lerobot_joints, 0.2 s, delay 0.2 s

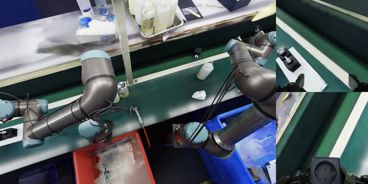R joints -117 -113 -94 -35 109 -157, 628 -672 210, 54 9 -84, -57 -69 -44, 59. L joints 19 -65 -138 -36 70 -138, 86 750 240, 18 56 -81, 89 -44 -11, 88. Camera -100 2 1018, 39 3 -92, 3 -100 -2
{"right_j1.pos": -116.6, "right_j2.pos": -113.5, "right_j3.pos": -93.9, "right_j4.pos": -34.6, "right_j5.pos": 108.7, "right_j6.pos": -157.3, "right_grip.pos": 67, "left_j1.pos": 19.0, "left_j2.pos": -65.2, "left_j3.pos": -138.5, "left_j4.pos": -36.4, "left_j5.pos": 69.6, "left_j6.pos": -137.9, "left_grip.pos": 100}

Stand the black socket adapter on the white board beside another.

{"right_j1.pos": -107.2, "right_j2.pos": -96.8, "right_j3.pos": -102.6, "right_j4.pos": -49.2, "right_j5.pos": 109.5, "right_j6.pos": -137.7, "right_grip.pos": 20, "left_j1.pos": 20.2, "left_j2.pos": -50.5, "left_j3.pos": -129.0, "left_j4.pos": -84.7, "left_j5.pos": 63.3, "left_j6.pos": -101.0, "left_grip.pos": 100}
